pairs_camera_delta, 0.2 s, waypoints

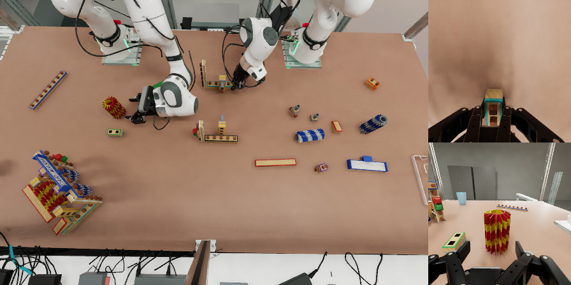R -413 -161 961, -96 -1 27, 10 -95 30, 88. L 100 -303 1068, -30 28 91, -3 95 -30, 32. Camera 935, 0 -32 -95

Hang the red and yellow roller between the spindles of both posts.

R: position x=-10 y=-6 z=+0 rotation rx=-0.7 ry=+0.7 rz=+1.3 grip=+1 | L: position x=+0 y=+0 z=+0 rotation rx=+0.0 ry=-0.2 rz=+0.2 grip=-32
